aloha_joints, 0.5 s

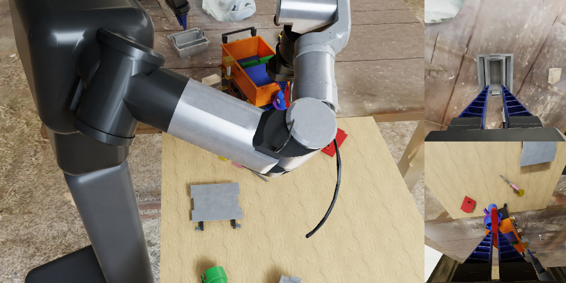R joints -64 -53 33 -106 -78 93 88, 411 -109 254, 13 23 -96, -87 49 0, 12. L joints -40 81 -47 -71 90 57 90, 412 505 105, 26 0 -97, 0 -100 0, 30. Camera -108 -718 895, 32 61 -73, 89 -46 0
[-0.697, 1.417, -0.819, -1.235, 1.576, 0.993, 1.578, 0.29, -1.112, -0.919, 0.583, -1.850, -1.359, 1.622, 1.535, 0.11]

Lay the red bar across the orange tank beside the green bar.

[-0.697, 1.417, -0.819, -1.235, 1.577, 0.993, 1.578, 0.29, -1.268, -0.779, 0.691, -1.649, -1.378, 1.600, 1.382, 0.00]
